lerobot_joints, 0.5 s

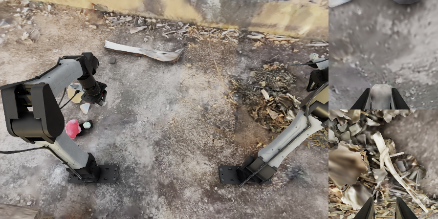R joints -42 134 138 -93 1 -51, 331 -613 141, 1 -2 -100, 15 -99 2, 22. L joints 0 102 74 -64 0 -66, 309 313 72, -4 1 -100, 92 -39 -4, 21. Camera -70 0 733, 46 2 -89, 1 -100 -2
{"right_j1.pos": -42.2, "right_j2.pos": 134.3, "right_j3.pos": 138.0, "right_j4.pos": -92.7, "right_j5.pos": 0.6, "right_j6.pos": -50.8, "right_grip.pos": 23, "left_j1.pos": 0.4, "left_j2.pos": 102.1, "left_j3.pos": 73.8, "left_j4.pos": -64.3, "left_j5.pos": -0.3, "left_j6.pos": -66.4, "left_grip.pos": 21}

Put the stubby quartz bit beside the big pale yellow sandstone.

{"right_j1.pos": -42.2, "right_j2.pos": 134.3, "right_j3.pos": 138.0, "right_j4.pos": -92.7, "right_j5.pos": 0.6, "right_j6.pos": -50.8, "right_grip.pos": 23, "left_j1.pos": 16.3, "left_j2.pos": 102.0, "left_j3.pos": 76.5, "left_j4.pos": -65.2, "left_j5.pos": -0.1, "left_j6.pos": -48.1, "left_grip.pos": 14}
